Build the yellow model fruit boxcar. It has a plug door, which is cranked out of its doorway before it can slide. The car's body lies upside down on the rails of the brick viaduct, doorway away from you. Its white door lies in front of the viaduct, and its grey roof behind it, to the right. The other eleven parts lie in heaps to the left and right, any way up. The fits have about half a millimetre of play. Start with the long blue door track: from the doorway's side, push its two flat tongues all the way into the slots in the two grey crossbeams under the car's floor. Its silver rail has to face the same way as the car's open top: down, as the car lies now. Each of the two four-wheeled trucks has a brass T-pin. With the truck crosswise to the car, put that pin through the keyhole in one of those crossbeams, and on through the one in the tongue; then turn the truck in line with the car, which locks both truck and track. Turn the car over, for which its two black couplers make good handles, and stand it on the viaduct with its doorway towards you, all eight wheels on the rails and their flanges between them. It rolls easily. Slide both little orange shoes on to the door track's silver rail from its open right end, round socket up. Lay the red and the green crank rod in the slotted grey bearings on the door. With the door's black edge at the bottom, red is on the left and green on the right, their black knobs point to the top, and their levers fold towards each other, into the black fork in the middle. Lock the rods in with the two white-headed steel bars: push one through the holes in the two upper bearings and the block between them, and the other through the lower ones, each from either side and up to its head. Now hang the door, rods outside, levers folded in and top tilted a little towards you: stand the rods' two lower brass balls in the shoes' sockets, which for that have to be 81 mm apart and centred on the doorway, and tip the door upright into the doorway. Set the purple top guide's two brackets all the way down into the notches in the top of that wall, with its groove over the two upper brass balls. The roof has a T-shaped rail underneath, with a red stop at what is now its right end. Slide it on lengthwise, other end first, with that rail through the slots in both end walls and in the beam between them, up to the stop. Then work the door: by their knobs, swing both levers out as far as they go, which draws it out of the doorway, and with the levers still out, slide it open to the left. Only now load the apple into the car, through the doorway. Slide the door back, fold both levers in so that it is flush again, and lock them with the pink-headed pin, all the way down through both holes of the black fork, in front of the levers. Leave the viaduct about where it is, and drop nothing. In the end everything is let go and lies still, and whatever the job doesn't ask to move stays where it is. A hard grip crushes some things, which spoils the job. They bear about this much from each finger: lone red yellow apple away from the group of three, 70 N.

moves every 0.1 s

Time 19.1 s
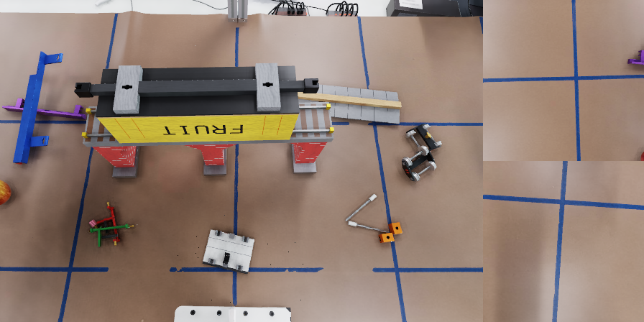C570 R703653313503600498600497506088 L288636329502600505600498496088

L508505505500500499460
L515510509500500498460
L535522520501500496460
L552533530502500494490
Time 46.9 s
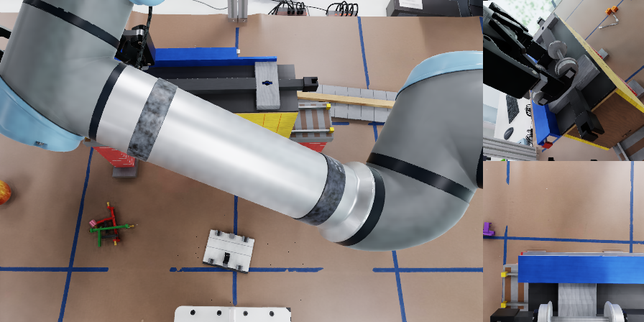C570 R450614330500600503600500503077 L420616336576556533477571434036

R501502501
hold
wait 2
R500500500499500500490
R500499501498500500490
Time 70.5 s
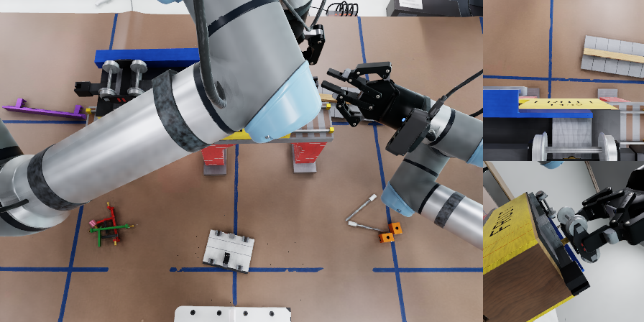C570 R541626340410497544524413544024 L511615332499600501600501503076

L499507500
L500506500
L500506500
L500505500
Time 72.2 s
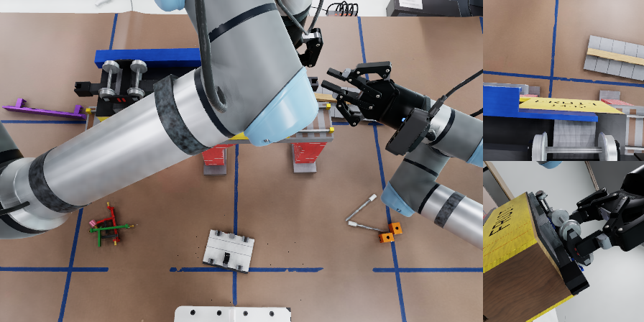C570 R541626340410498544524413544024 L511618332499600501599501510076

L500500499500469500490
L500500499500462500490
L500500499500454500490
L500500499500448500490
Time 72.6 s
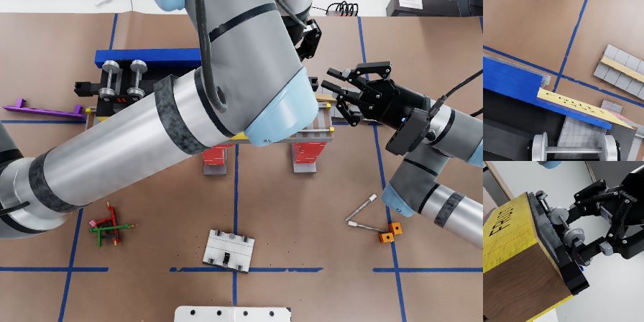C570 R541626340410498544524413544024 L511618332499600501594501534076

L500500499500444500490
L500500499499442500490
L500500499499441500490
L500500499499440500490
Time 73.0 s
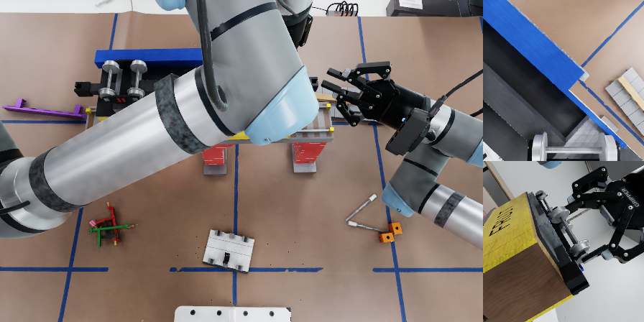C570 R541626340410498544524413544024 L511618332499600501572500570077

L500500500500500500490
L500500500500500500490
L500499500500503500490
L501498501500504500490
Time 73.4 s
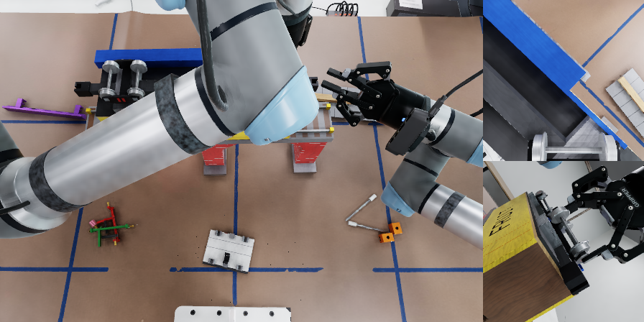C570 R541626340410497544524413544024 L511618332499600501571500571077

L501498501
L502497502
L502496502
L501495501
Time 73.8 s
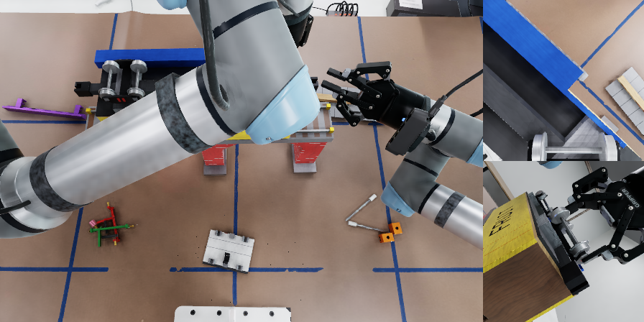C570 R541626340410497544524413544024 L511618332499600500572501569077

L501494501
L500494500
L500494501
L500494501
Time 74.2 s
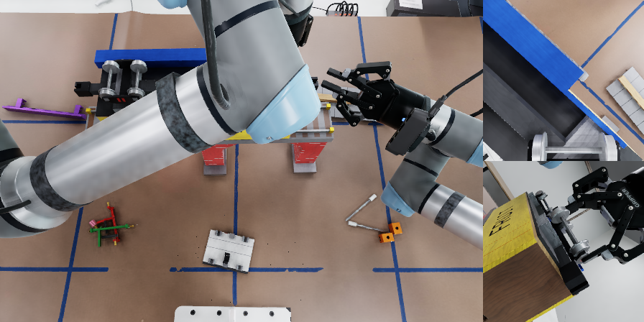C570 R541626340410497544524413544024 L511618332498600500572501569077

L501494501
L501494501
L501494501
L501495501
L502496501
L502498500
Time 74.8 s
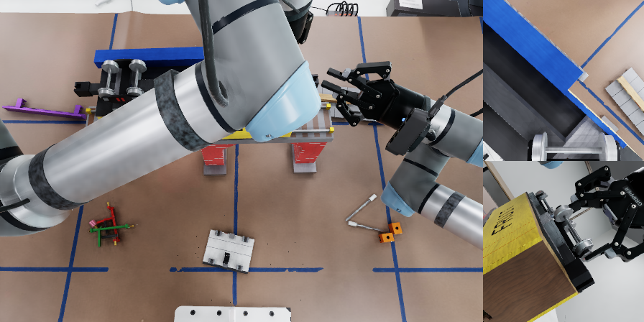C570 R541626340410497544524413544024 L511616332499600500572501569077

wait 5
L500502500
L500503500
L500504500
L501505500499500500490
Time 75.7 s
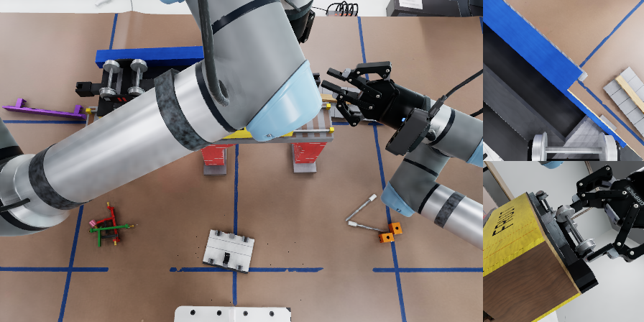C570 R541626340410497544524413544024 L512616332499600501572500569077

L501506499
L501506500498500499490
L501506499
L500505500
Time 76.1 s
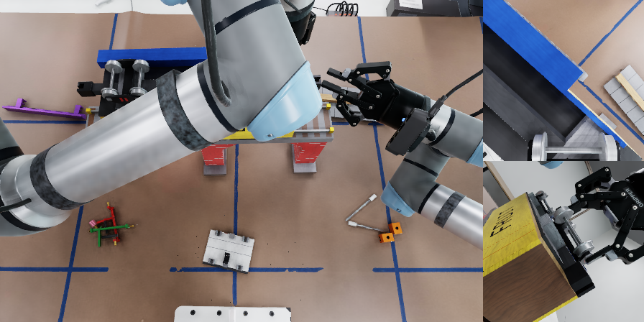C570 R541626340410497544524413544024 L512617332500600500572500569077

L499505500
L499504501
L498503501
L498502501
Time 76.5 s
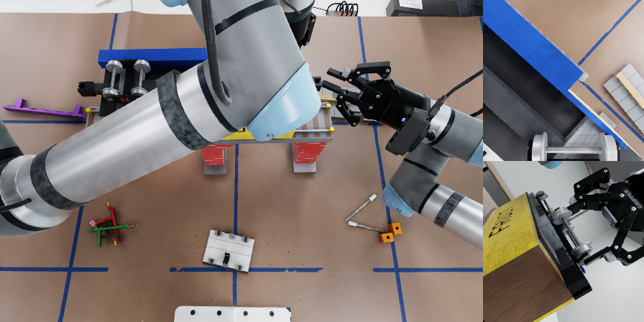C570 R541626340410497544524413544024 L513618332500600499572500569077

L498502500
L498502500
L498502500
L498501500
L498501501
L498501501
L498501500500495500490
L498500500500490500490
L498500500500480500490
L498500500500473500490
L498500500500467500490
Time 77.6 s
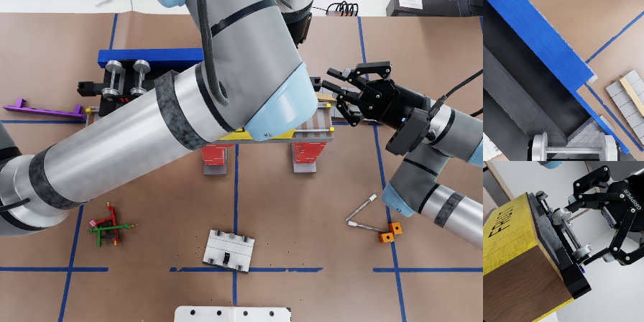C570 R541626340410497544524413544024 L513618332501600499562500578077

L499500500500463500490
L499500500500461500490
L499500499500461500490
L499500499500460500490
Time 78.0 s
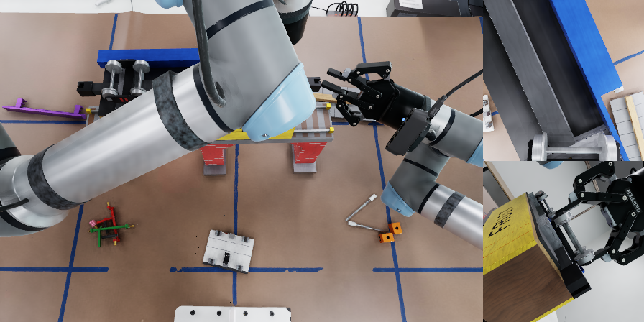C570 R541626340410497544524413544024 L512618332501600499535500594077

L499500499500460500490
L500500499500465501490
L500500499500470501490
L500500500500479501490
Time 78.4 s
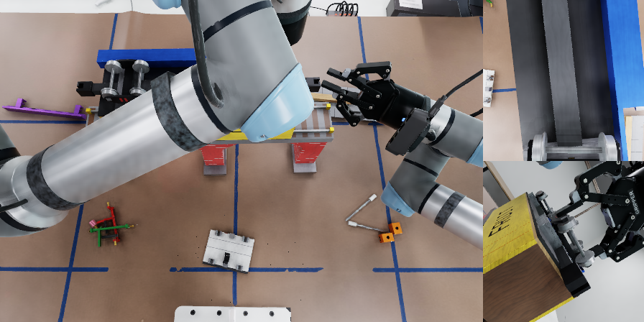C570 R541626340410497544524413544024 L512618332501600500506500600077

L500500499500487500490
L500500499500492500490
L501500499500496500490
hold
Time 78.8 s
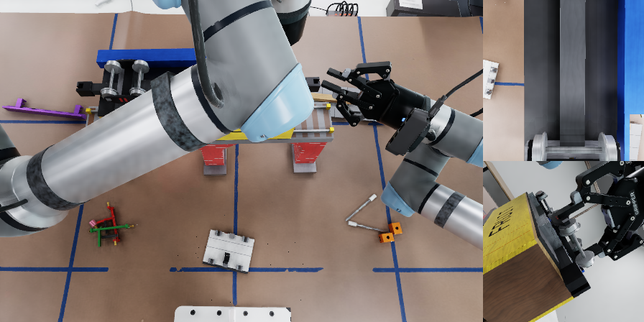C570 R541626340410497544524413544024 L512618332501600500497500600077

hold
hold
hold
L500500499500500500514
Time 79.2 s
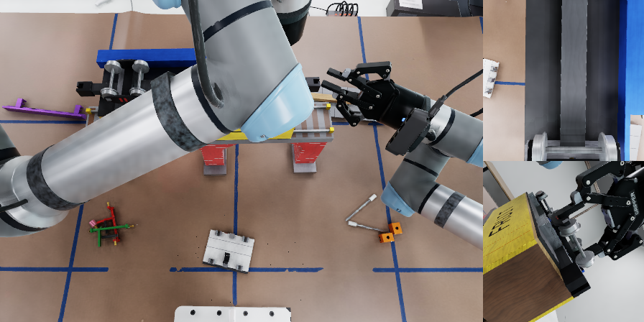C570 R541626340410497544524413544024 L512618332501600500496500600077

L500500499500501500509
L500500499500501500509
L500500499500501500509
R500499499508499499514 L500497500500501500506
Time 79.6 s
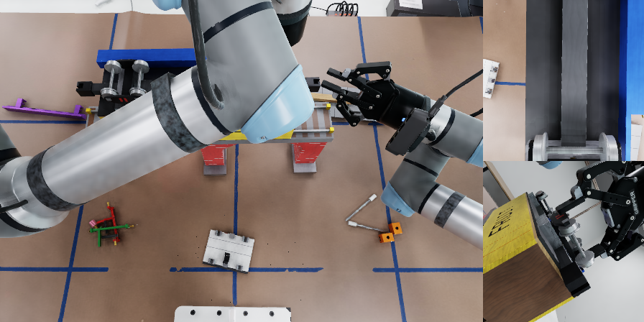C570 R541626340410497544524413544024 L512618332501600500497500600086

R501497498515499498514 L500495500
R502493496534499495514 L500485500
R503490493550500493514 L501476500500502499500
R504487491566500491506 L502467498501516495500
